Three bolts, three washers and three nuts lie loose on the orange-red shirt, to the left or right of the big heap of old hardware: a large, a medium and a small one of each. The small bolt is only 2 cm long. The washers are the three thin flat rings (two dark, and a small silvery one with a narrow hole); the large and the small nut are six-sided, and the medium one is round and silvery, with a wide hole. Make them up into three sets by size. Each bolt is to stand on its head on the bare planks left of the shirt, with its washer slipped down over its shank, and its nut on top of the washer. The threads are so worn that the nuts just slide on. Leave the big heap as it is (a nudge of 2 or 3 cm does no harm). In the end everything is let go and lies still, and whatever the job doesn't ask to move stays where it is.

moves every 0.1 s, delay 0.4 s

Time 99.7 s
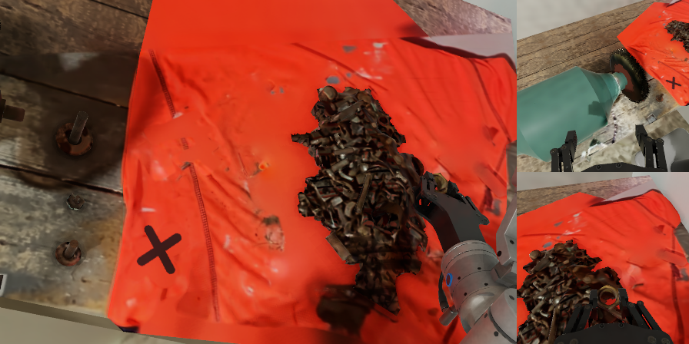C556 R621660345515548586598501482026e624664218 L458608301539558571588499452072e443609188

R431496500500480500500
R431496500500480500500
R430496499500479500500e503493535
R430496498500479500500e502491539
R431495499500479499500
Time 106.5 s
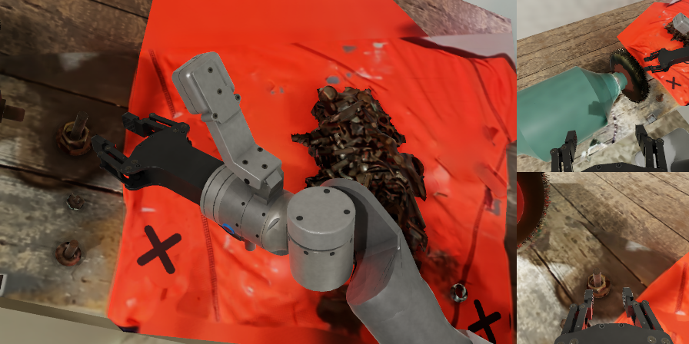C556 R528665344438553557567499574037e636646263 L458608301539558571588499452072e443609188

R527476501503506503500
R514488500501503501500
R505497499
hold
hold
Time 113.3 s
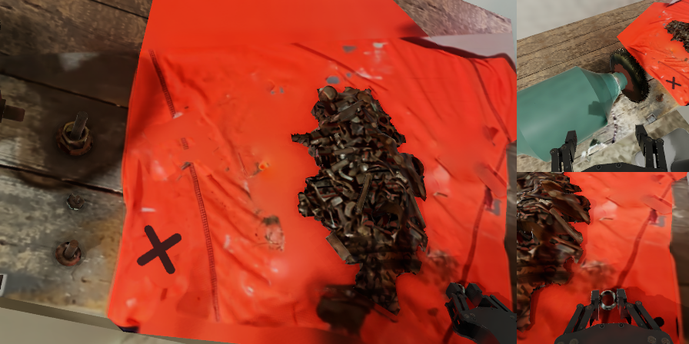C556 R642679319493556582600500508022e622658189 L458608301539558571588499452072e443609188

R476466507504492504500
R455471511505484509500
R438475514506478513500
R430484511503476513500
R428488507501475512500
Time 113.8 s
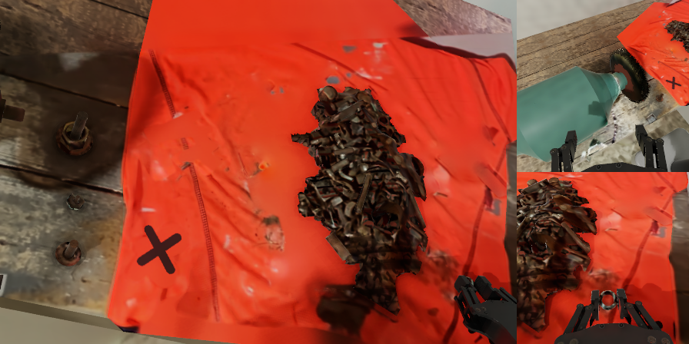C556 R639670319489555583599502512022e625659192 L458608301539558571588499452072e443609188

R426493501500476509500
R427496498499477506500
R424498494498477504500
R426499492499478503500
R426501490500477500500
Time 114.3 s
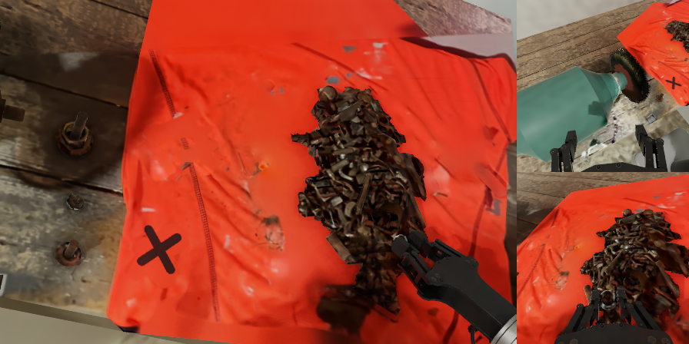C556 R607661324448544573585520548022e632661202 L458608301539558571588499452072e443609188

R426503488501476498500
R426502486504473495500
R427503485506470493500
R429503485508469491500
R429504484510470490500
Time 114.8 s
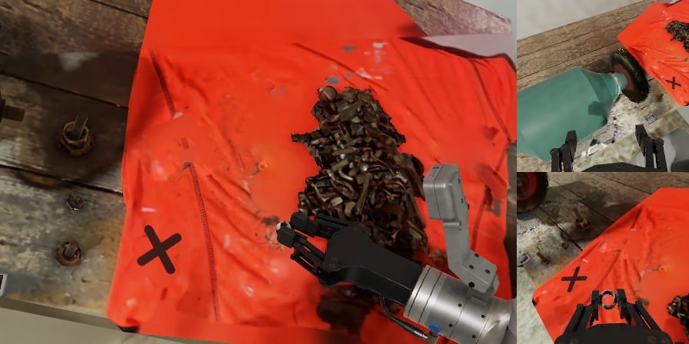C556 R569662322422543546559525577022e635661219 L458608301539558571588499452072e443609188

R434503485512473492500
R441503486512477493500e480478552
R460508491507486495500e487484533
R476512496504493497500
R489509499
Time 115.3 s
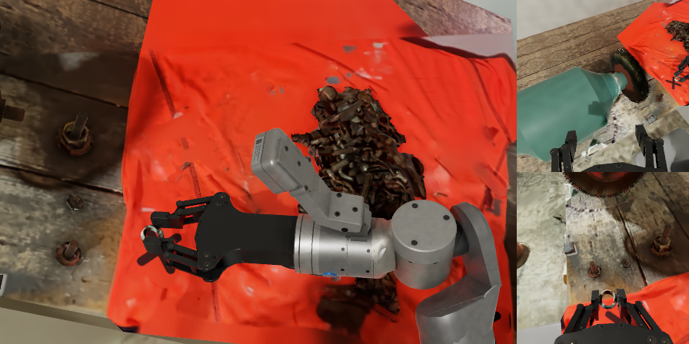C556 R534665315415552509516509598022e634656246 L458608301539558571588499452072e443609188

R495503499
R498499500
R498499500
R498499499
R499499499
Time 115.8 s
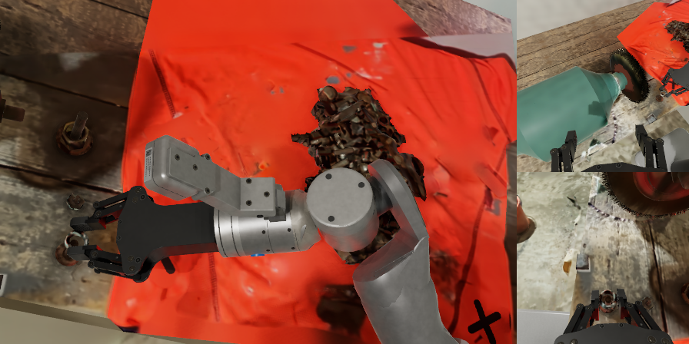C556 R519669312418557499498500600022e629652259 L458608301539558571588499452072e443609188

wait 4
R499501500
R499503500
R500504500
R500505500
R500506500
R501507500e506497502
R501508500e506497502
R503510502
R500500500500500500500
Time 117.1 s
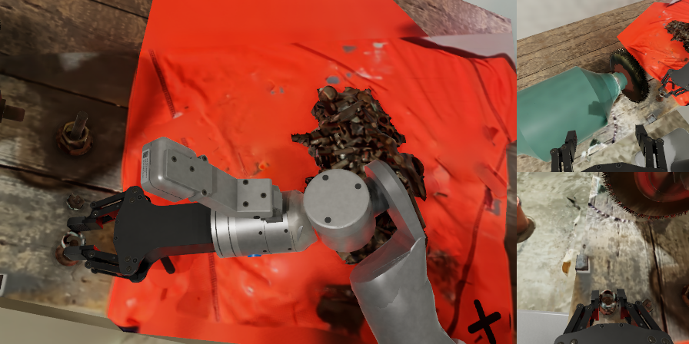C556 R519669313417556499498499600022e628652259 L458608301539558571588499452072e443609188

R500500500
hold
hold
hold
R501499501e501498502
